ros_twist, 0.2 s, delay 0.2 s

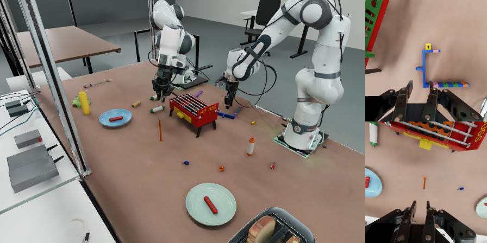R 553 25 256, 27 4 -96, -21 98 -2, 25. L 97 105 90, 1 0 -100, -93 -36 -1, 38. Camera 1126 908 806, -53 -65 -55, -78 63 0

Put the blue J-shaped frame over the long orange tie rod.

right_twist: {linear: {x: -0.001, y: 0.000, z: -0.002}, angular: {x: 0.00, y: 0.00, z: 0.00}}
right_gripper: {position: 0.024}
left_twist: {linear: {x: 0.001, y: 0.001, z: -0.001}, angular: {x: 0.00, y: 0.00, z: 0.00}}
left_gripper: {position: 0.038}
